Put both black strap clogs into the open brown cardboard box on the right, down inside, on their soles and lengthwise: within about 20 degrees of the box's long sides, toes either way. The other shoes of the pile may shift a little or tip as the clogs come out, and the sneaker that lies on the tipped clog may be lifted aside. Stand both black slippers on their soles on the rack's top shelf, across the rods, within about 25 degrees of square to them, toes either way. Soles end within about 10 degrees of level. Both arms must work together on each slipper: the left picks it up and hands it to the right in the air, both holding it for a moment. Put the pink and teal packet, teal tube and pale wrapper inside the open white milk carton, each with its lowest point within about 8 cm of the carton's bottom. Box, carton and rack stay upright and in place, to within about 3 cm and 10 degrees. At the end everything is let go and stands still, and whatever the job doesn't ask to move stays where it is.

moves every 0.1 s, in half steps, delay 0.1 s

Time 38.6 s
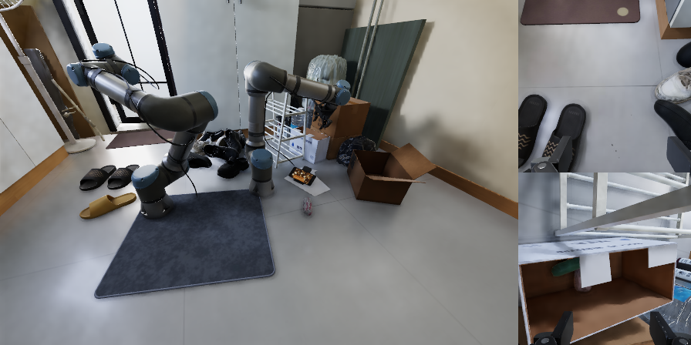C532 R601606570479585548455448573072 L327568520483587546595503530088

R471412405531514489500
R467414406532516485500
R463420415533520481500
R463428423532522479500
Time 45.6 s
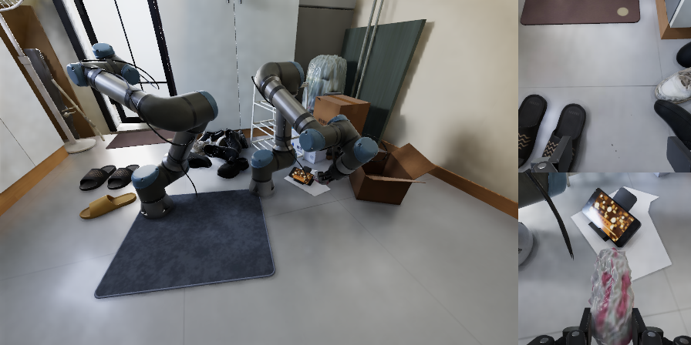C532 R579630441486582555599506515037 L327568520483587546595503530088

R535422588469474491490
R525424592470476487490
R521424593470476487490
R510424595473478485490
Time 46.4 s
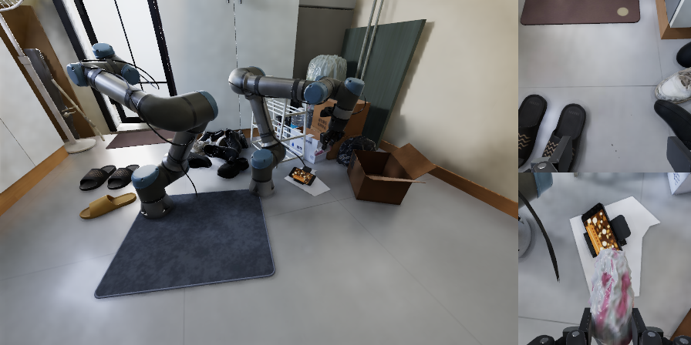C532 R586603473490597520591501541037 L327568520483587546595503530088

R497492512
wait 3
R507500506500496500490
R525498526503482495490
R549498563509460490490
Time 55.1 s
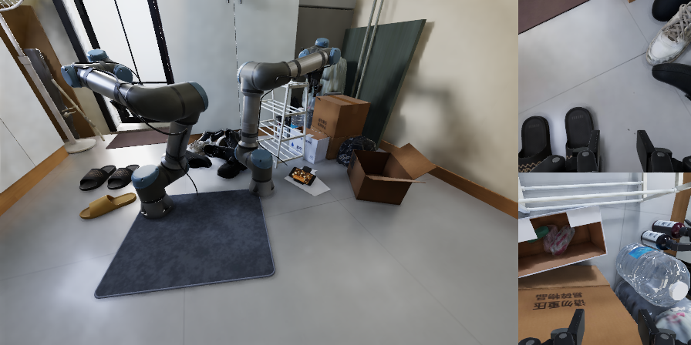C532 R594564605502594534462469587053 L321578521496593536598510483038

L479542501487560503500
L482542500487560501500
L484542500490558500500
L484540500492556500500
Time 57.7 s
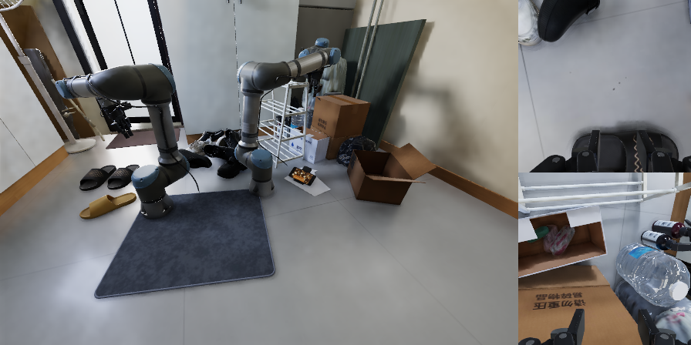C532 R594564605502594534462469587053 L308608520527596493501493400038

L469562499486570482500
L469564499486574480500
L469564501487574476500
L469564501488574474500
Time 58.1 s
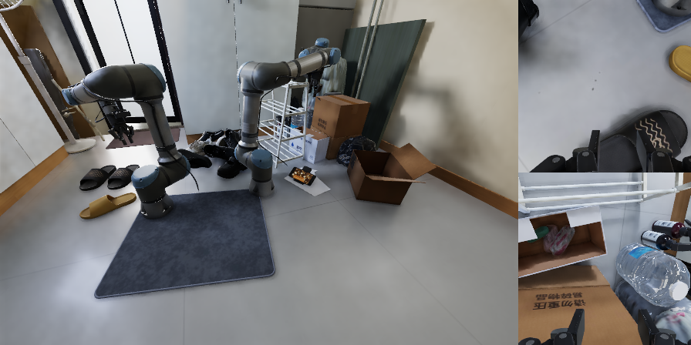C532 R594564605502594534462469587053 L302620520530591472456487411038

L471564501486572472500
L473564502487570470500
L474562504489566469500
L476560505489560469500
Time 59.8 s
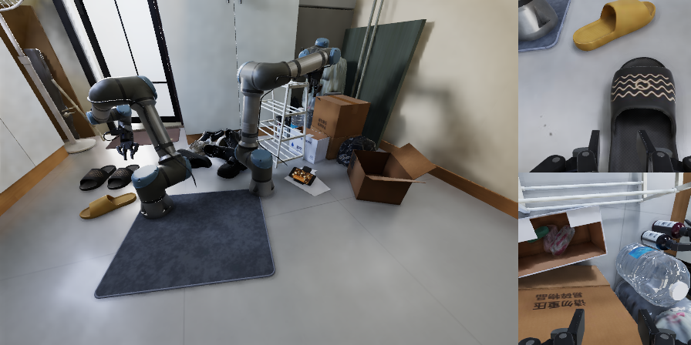C532 R594564605502594534462470587053 L292646521521570432402515485038

R443478540498492475500
R412462557499488463500
R385446567503486453500
R362426570508486448500
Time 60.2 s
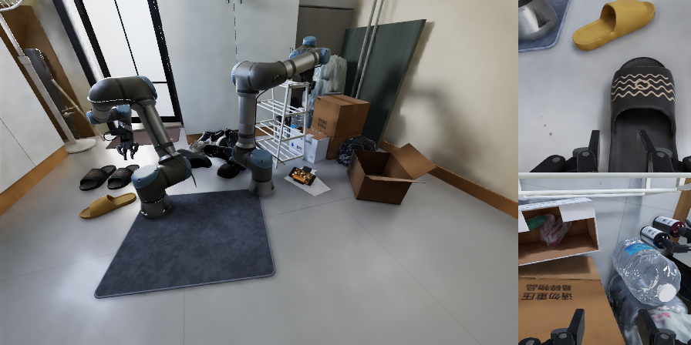C532 R586562611513594533455476586053 L292646521521570432402515485038

R340404567517488444500
R323388555525490446500
R313376536535492449500
R312370513539494456500
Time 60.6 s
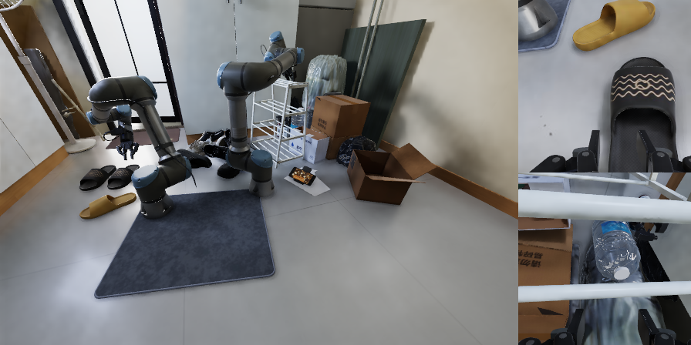C532 R555543624543578545441486580053 L292646521521570432402515485038

R321374491544494463500
R341384470543496473500
R366402460539498483500
R398424461531498489500
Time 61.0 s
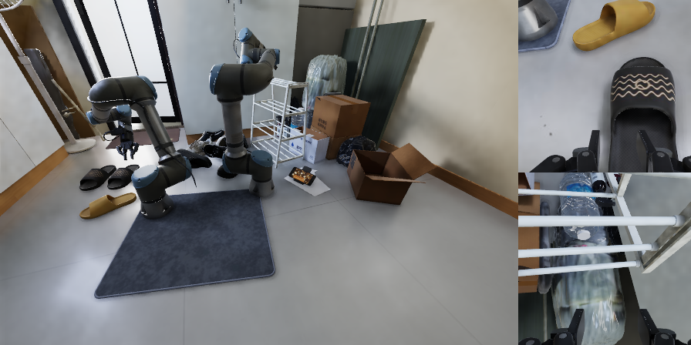C532 R524521622556553564435480573053 L292646521521570432402515485038

R437452473520498494500
R471480485509498498500
R491494494
hold
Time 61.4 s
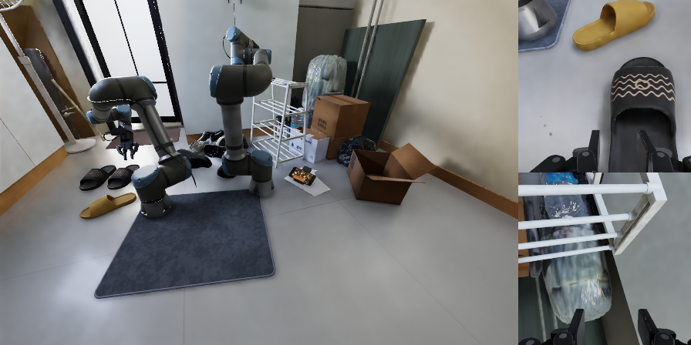C532 R513513618557543570434474570053 L292646521521570432402515485038

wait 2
R487498495502498500500
R451500482509494504500
R403502460520488511500
R358506433532482520500
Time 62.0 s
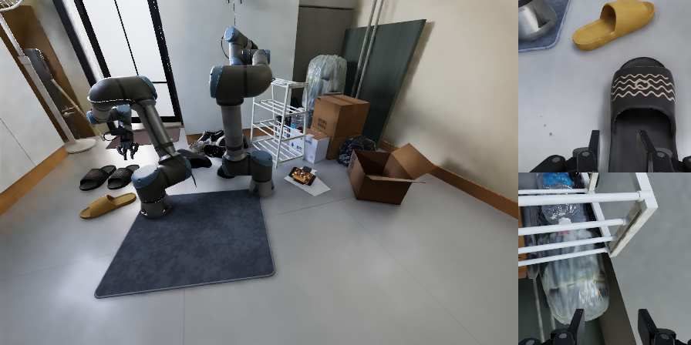C532 R508513616555541573433471568053 L292646521521570432402515485038

R330510402539476526500
R316516374544472533500
R319522346544466541500
R334530325542462549500
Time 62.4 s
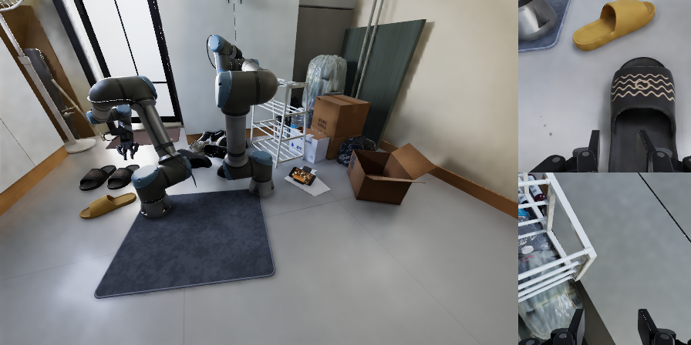C532 R482515601540531586431449551053 L292646521521570432402515485038

R358540310538460554500
R387546309534460557500
R418550318526462555500
R447548335521464552500
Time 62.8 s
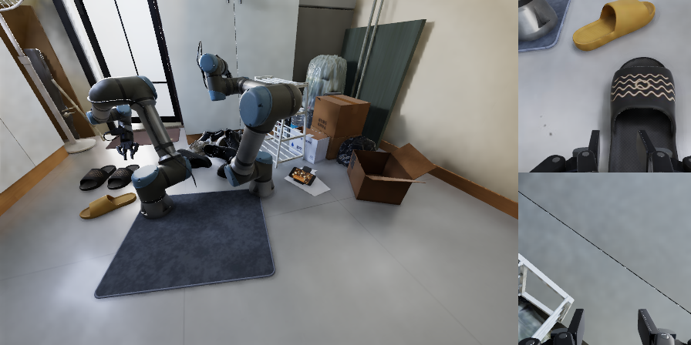C532 R453523564505514599448416515053 L292646521521570432402515485038

R467544363514470544500
R483536397510476535500
R494522437505486522500
R500510473502494511500
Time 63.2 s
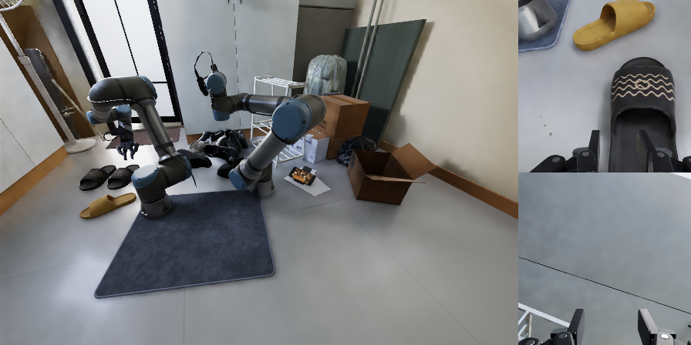C532 R446531540484504599471404499053 L292646521521570432402515485038

R501502494
hold
hold
hold
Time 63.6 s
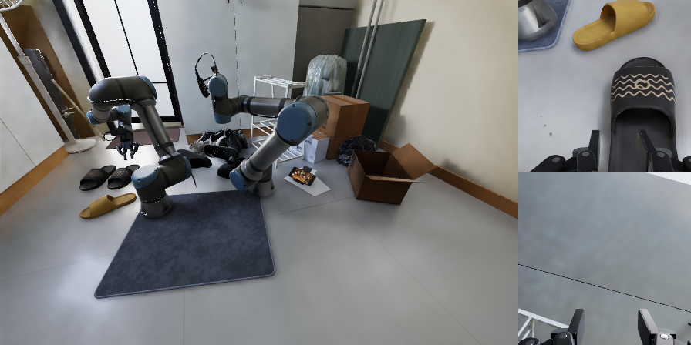C532 R446531538483503598474404499053 L292646521521570432402515485038

L504520482
L513566444
L526602408
L529592410
L518546451
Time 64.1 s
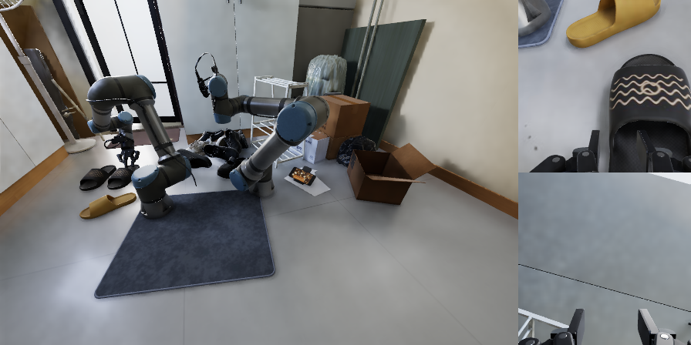C532 R447531538483503598473404499053 L294656513521570432402515485038

L506512485
hold
hold
hold
L500498500500498500462
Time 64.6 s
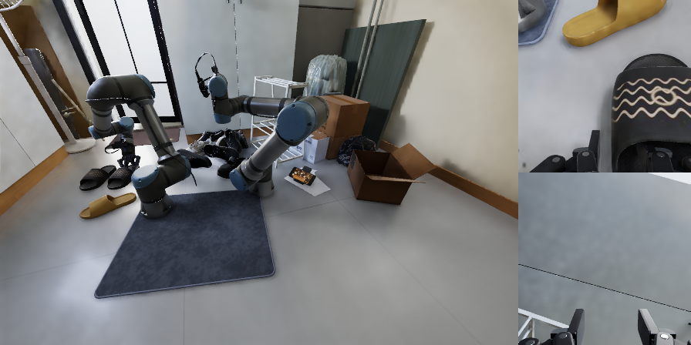C532 R447531538483503598473404499053 L296662507521570432402515485038

L500498500500498500462
L500498500500498500463
L500500500500500500476
L500500500500500500490
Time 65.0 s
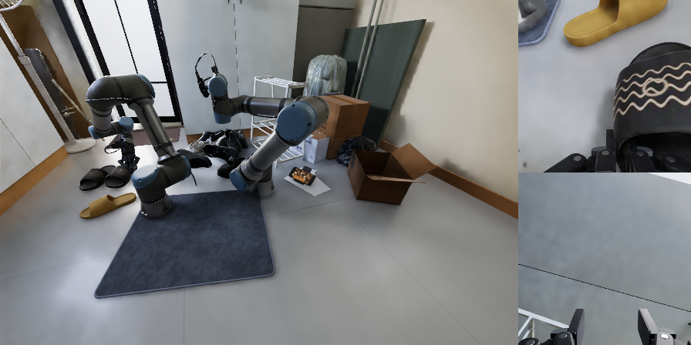C532 R447531538483503598473404499053 L296662507522570432402515484011

L500500500500500500490
L500500500500500500491
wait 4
L500472502
L501444502
L502408509501498504492
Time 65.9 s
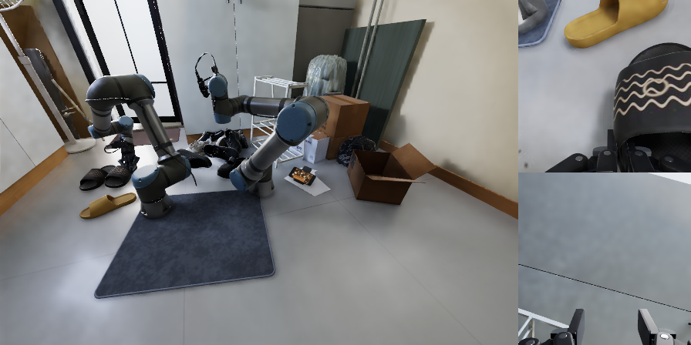C532 R447531538483503598473404499053 L296660507522570432402516484009

L505394514500496510492
L514404536501488523492
L524424553501482531492
L534442566503476538492
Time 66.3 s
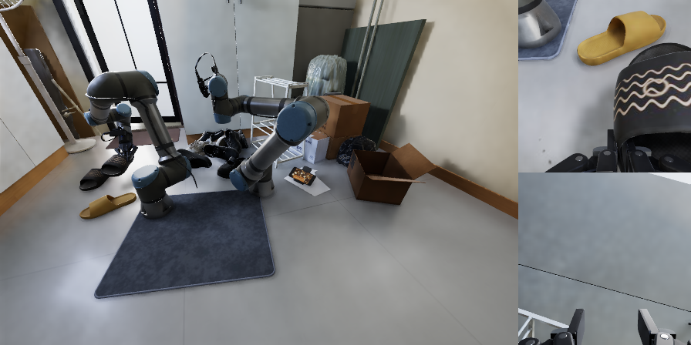C532 R447531538483503598473404499053 L298642511519572433402507480009

L536440566505476538492
L541442563508476537492
L542442564508476537492
L547442561508474535492
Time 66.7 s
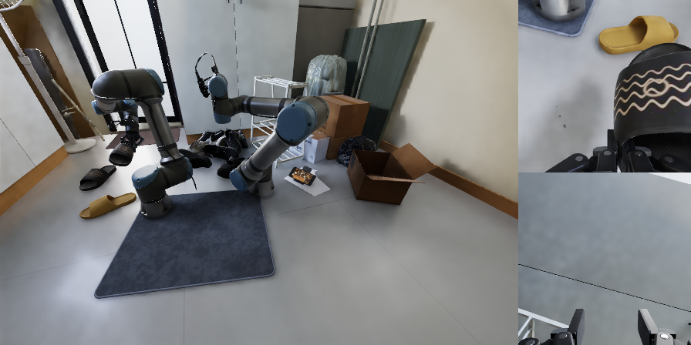C532 R447531538483503598473404499053 L305632523511578438407485466009

L549440561510472535492
L553438556513472532492
L555438554513472532492
L560438551513472530492
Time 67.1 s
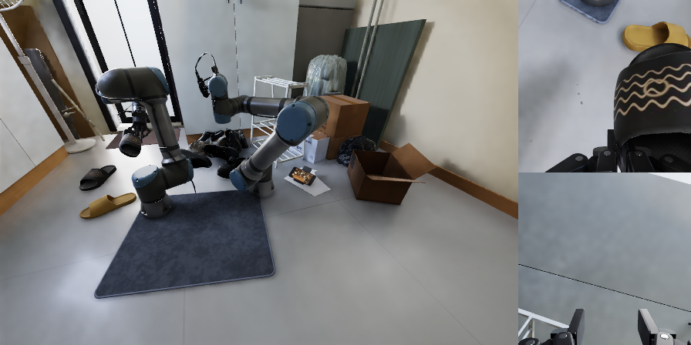C532 R447531538483503598473404499053 L314621533503583444420469449009

L564438552515470530492
L567436547516470528492
L569436545518468529492
L572434542519468525492
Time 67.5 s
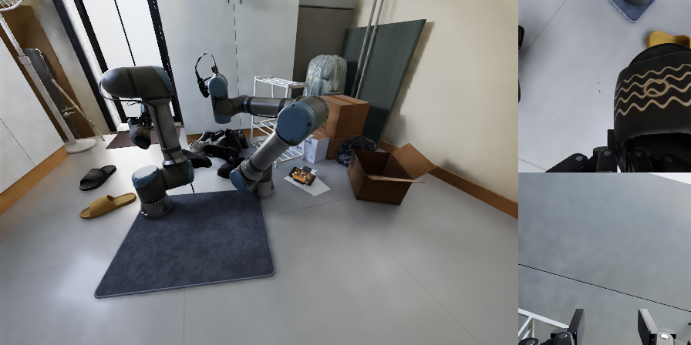C532 R447531538483503598473404499053 L324611541498587452435462434009

L575434540519468525492
L578432535520468521492
L581432532520466521492
L582430526523466518492
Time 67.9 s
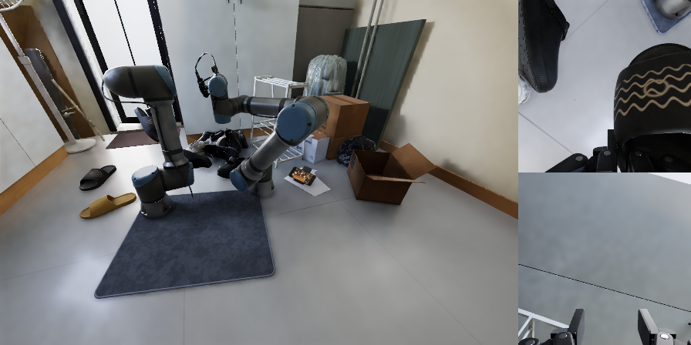C532 R447531538483503598473404499053 L339598549492592462459462417009

L585430522523466518492
L587430516523466516492
L589428515523464514492
L588428509524464512492
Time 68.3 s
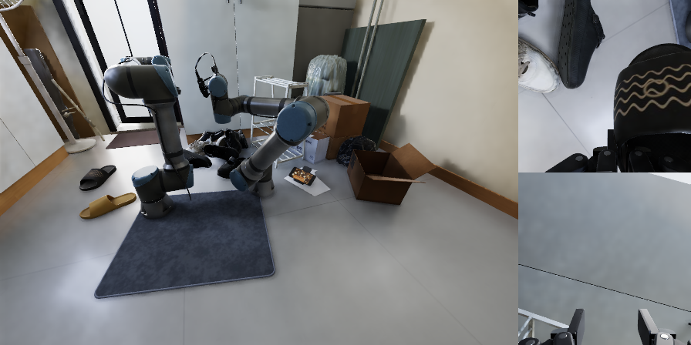C532 R447531538483503598473404499053 L352587553489595472479470407009

L591428505524464510492
L591428499525464506492
L592426495526462504492
L591426489526462502492
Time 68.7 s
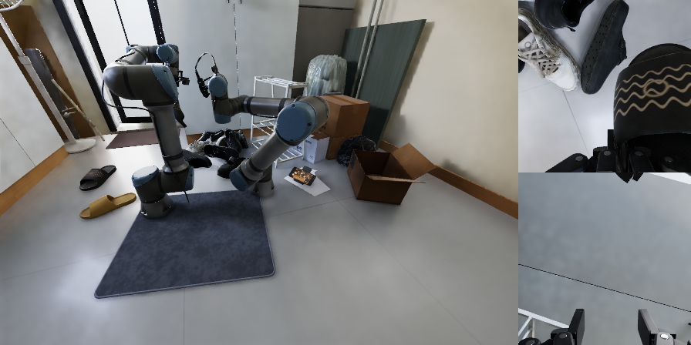C532 R447531538483503598473404499053 L370572554488598486506487401009

L592426485524462502492
L591426479525464500492
L592424475523464497492
L585430471522466495492
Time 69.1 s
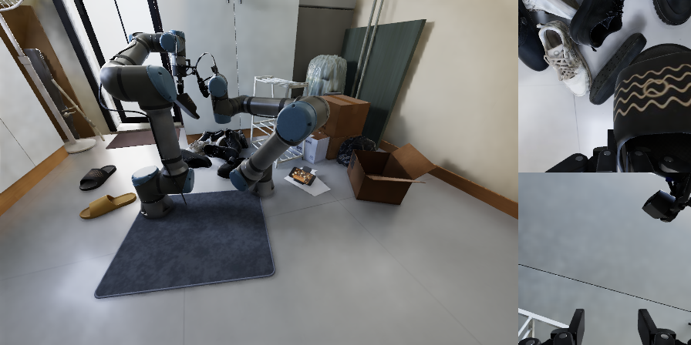C532 R447531538483503598473404499053 L387559551489599499529502404009

L577434469520468492492
L557452475516476494492
L542464479512482495492
L521484491505490497492
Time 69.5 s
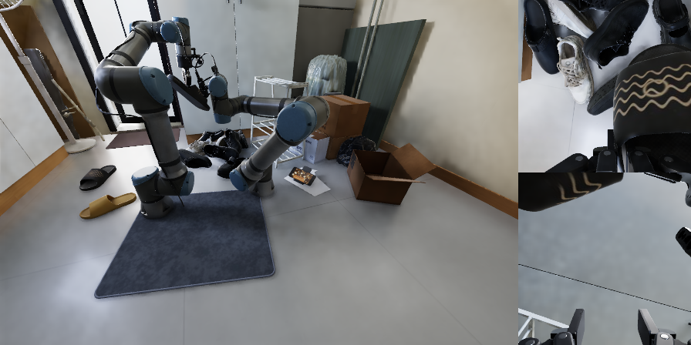C532 R447531538483503598473404499053 L400548546492599509547512412009

L510492494
hold
hold
L503500507502498500492
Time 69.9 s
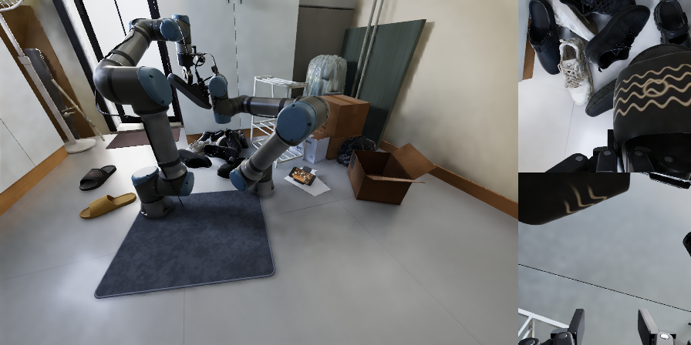C532 R447531538483503598473404499053 L402546545492599510550513414009

L509498525508492500492
L519494550519484498492
L530490575530474497492
L540486590537466492492
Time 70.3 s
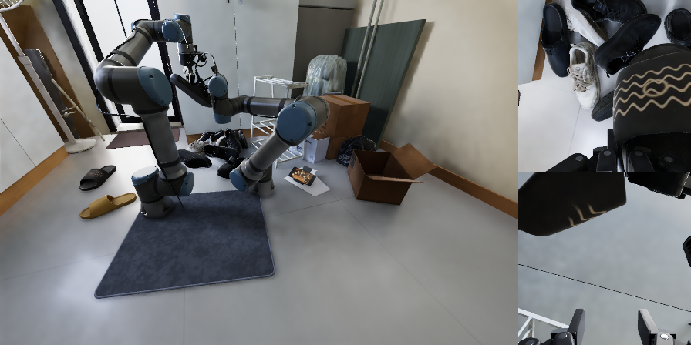C532 R447531538483503598473404499053 L404545550492598517555519419009

L550480600544460490492
L559474605547458482492
L568466603551456477492
L574460596550458471492
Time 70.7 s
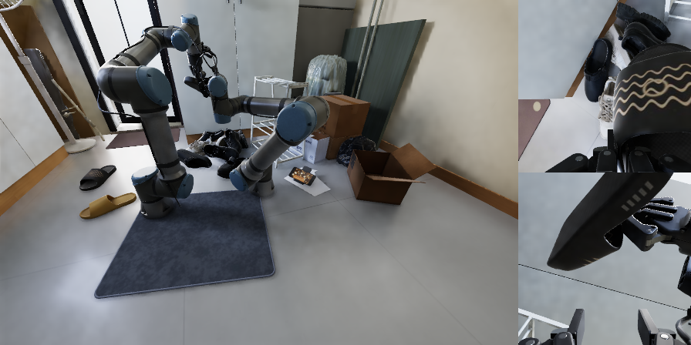C532 R447531538483503598473404499053 L413541568492590542575533442009

L577456584547460466492
L573456573543464465492
L567458557539468464492
L558464542532474469492
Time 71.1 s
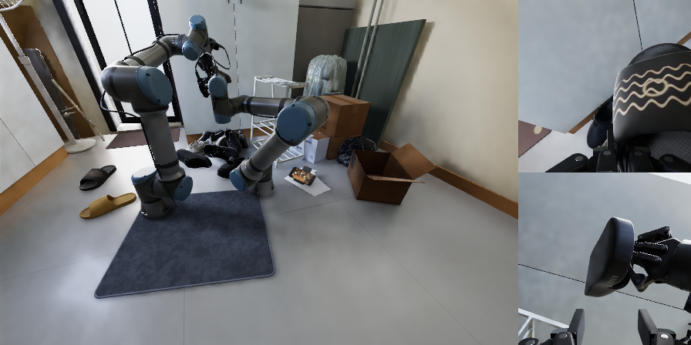C532 R447531538483503598473404499053 L425533582496577563591530470009

L544474529524482475492
L528484519514490483492
L512496509506496493492
L503502503
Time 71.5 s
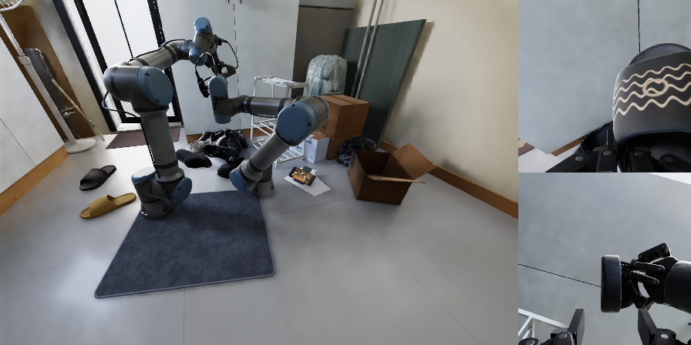C532 R447531538483503598473404499053 L434527588499565576598517486009

L500504502
hold
hold
R495500511
R485500544
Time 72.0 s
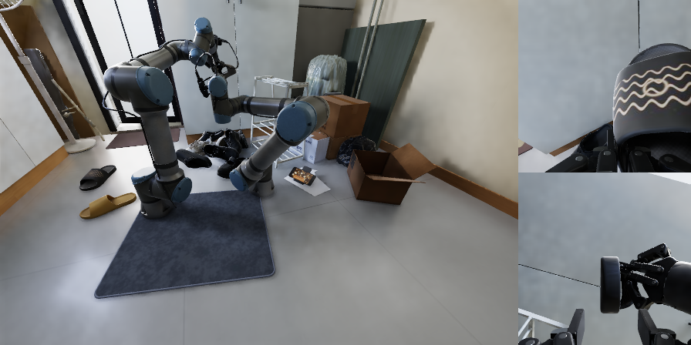C532 R447531538483503598473404499053 L434527588499565576598517487009

R478502585
R480502612500504500500
R488504612
R495502583
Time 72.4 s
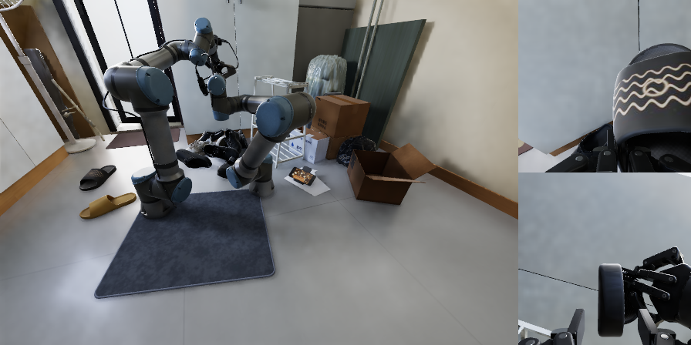C532 R443532553484503599474404499053 L434527588499565576598517487009

R500500541
R500498510
hold
hold
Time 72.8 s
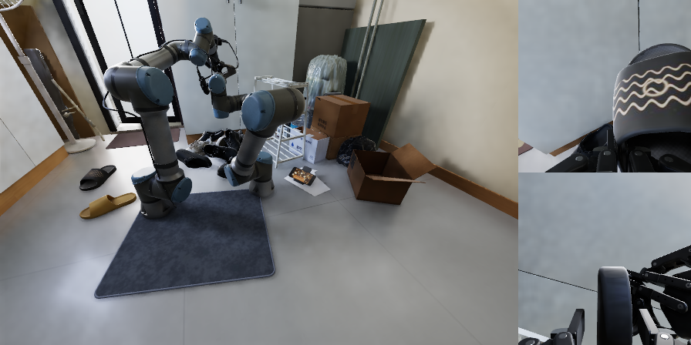C532 R443532561484503599474404499053 L434527588499565576598517487009

hold
R500498500500500502460
R500498500500500502460
R500500500500500500460
R500500500500500500464
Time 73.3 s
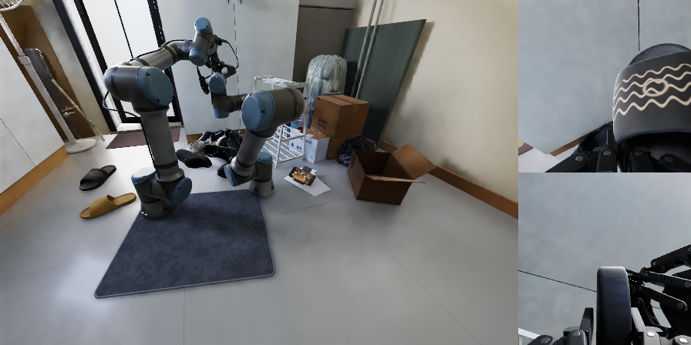C532 R443532561484503599474403499030 L434527588499565576598517487009

R500500500500500500476
R500502500500500500476
R500502500500500500477
hold
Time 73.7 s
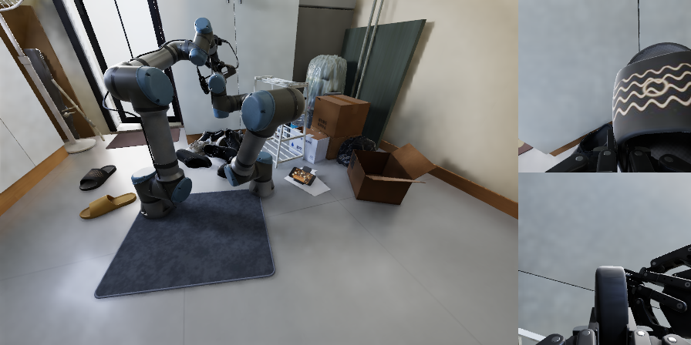C532 R443532561484503599474403499023 L434527588499565576598517487009

hold
hold
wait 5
L500500500500500500530
L500500500500500500530
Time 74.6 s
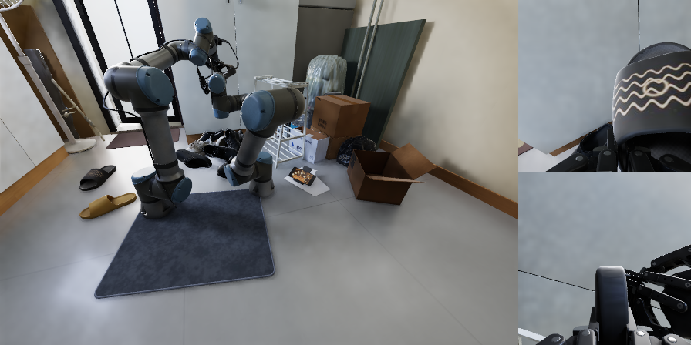C532 R443532561484503599474403499023 L434527588499565576598517487009

L500500500500500500530
L500500500500500500520
L500500500500500500509
hold
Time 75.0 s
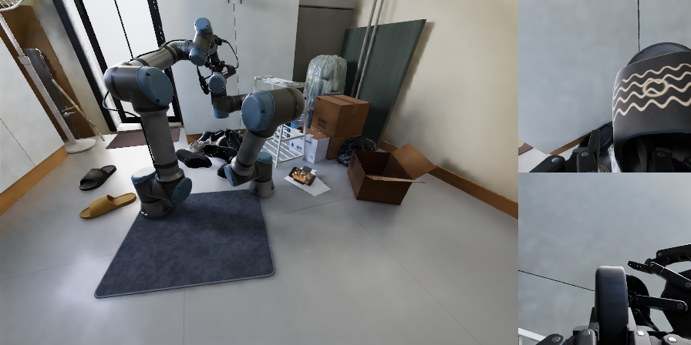C532 R443532561484503599474403499023 L434527588499565576598517487039

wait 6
L500482484
L500464465
L500432440
L501416426
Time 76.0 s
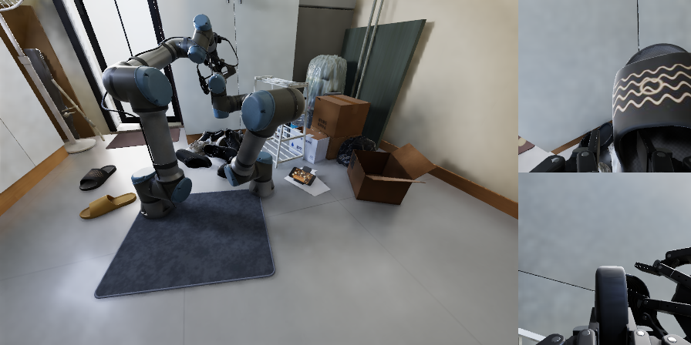C532 R443532561484503599474403499023 L434525586499566575598517486039

L479408442500494492500
L455412465499490485500
L422418492499484477500
L409424501498482475500
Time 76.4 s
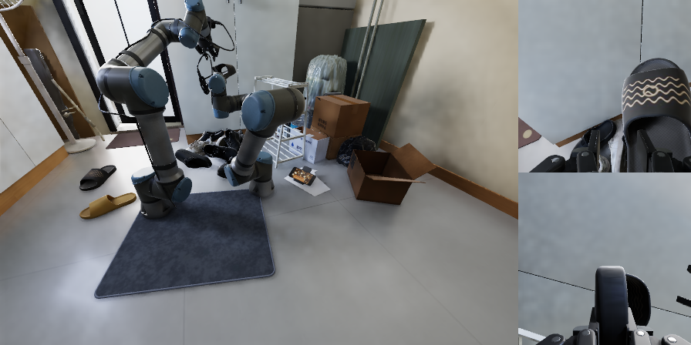C532 R443532561484503599474403499023 L429508576500566575599511490039

L400428507499478471500
L403428504499478471500
L402430499501478469500
L401430493501478469500
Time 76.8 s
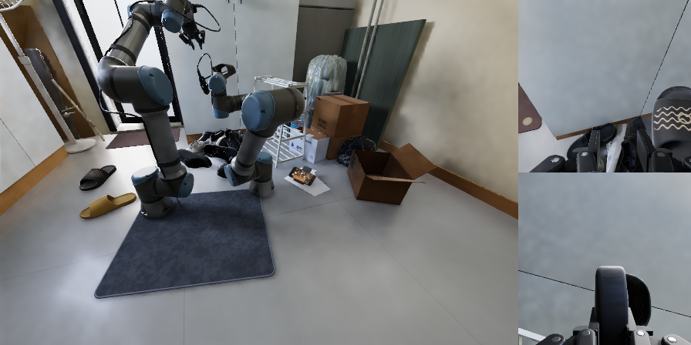C532 R443532561484503599474403499023 L413496576501566575600496502039

L402430487503478470500
L404426479503476470500
L408426474503476468500
L409422468505476468500
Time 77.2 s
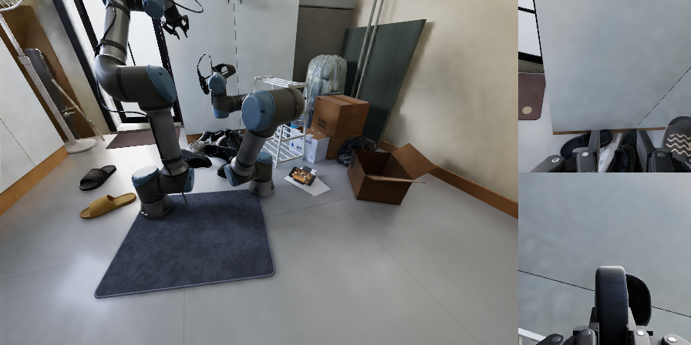C532 R443532561484503599474403499023 L393481574503564576595475517039

L414424465508476467500
L417424462508476467500
L435438464506480473500
L452448468507484479500
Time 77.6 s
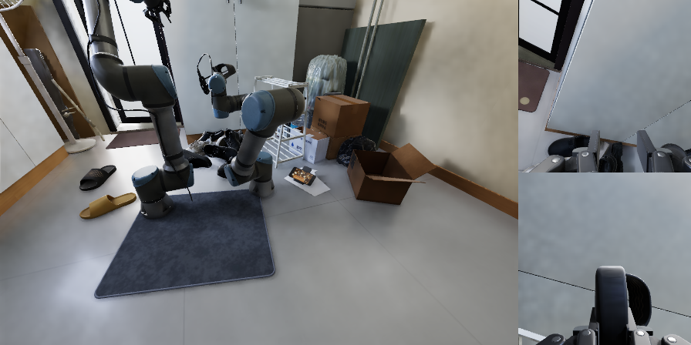C532 R443532561484503599474403499023 L379469569504561579586457528039

L477476484502492490500
L490490491501496494500
hold
hold
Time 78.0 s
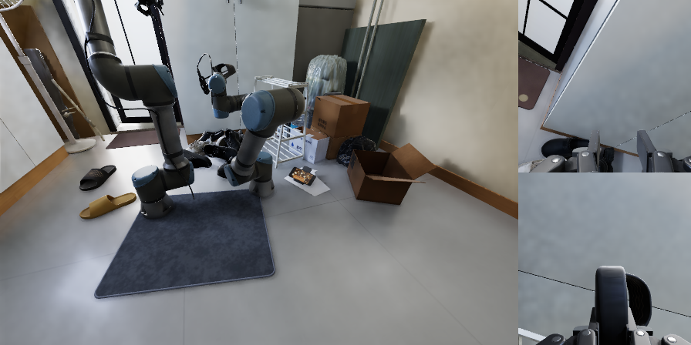C532 R443532561484503599474403499023 L373463565504558581580449533039

hold
hold
R516498512500508502490
R563494540500524510490
R630486574500548518490
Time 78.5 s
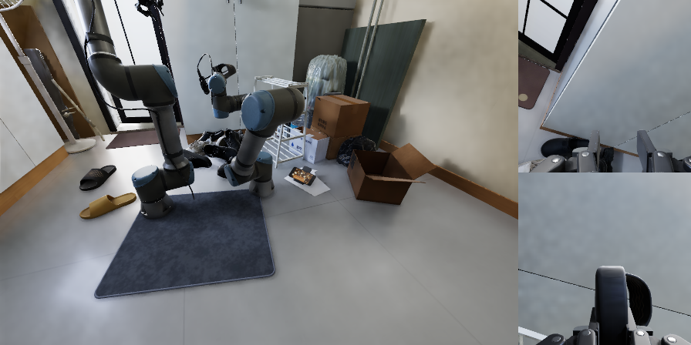C532 R445532562487504599475403500023 L373463565504558581579449533039

R695480589502570527490
R733478582505582532490
R749480559511586533490
R738480530514580528490
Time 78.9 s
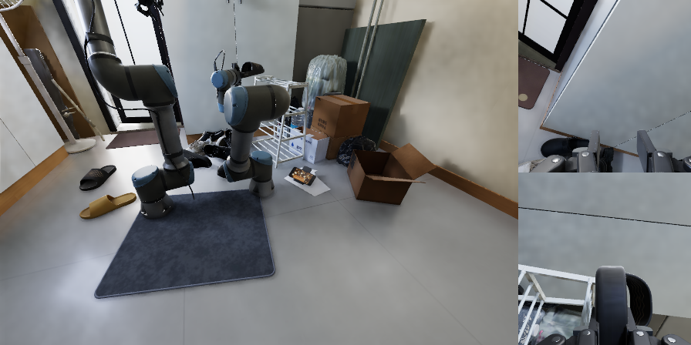C532 R473530575523503597490401506023 L373463564504558581579449533039

R696484507513566522490
R628486496511544513490
R558494497507520506490
R515496497
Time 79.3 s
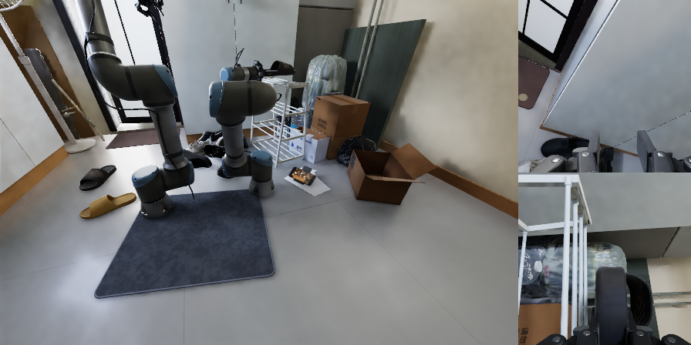C532 R511527578562502578506400498023 L373463564504558581579449533039

hold
hold
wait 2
R500524502498500500490
R500564500496500499490
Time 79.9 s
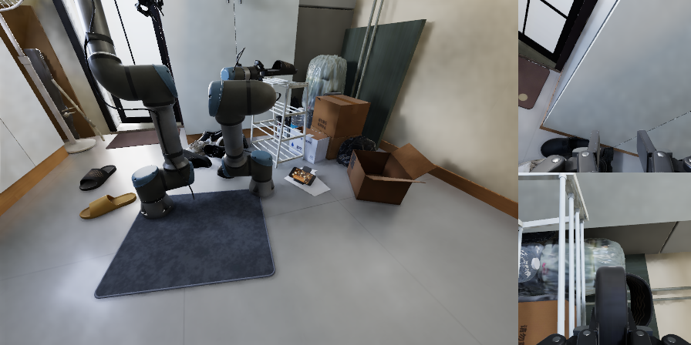C532 R512527578563502578507400497023 L373463564504558581579449533039

R500582498
R500552498
R500516500
hold
